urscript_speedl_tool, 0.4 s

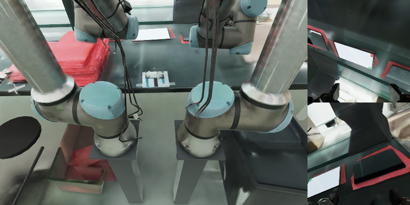R 267 374 865, -16 54 83, 92 38 -7, 88. L -162 344 874, 25 59 76, -91 42 -2, 87. Camera 565, -2 74 68, 100 2 0

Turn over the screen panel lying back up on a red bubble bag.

halt
